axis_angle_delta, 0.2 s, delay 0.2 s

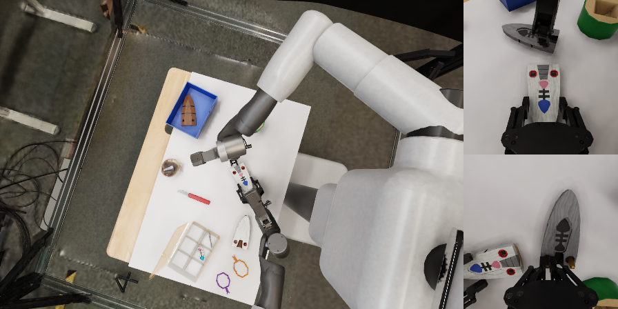R 347 -111 52, 2 1 -100, 51 -86 0, 6. L 265 -18 48, 52 -58 -63, -74 -67 1, 49. Camera 325 -62 927, 2 -6 -100, -97 -25 -1

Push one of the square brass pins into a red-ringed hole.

right position: -2.6 2.0 3.9; rotation: 0.00 0.11 0.99 6.3; gripper: 0.0
left rotation: -0.83 0.37 -0.42 0.1; gripper: 0.8
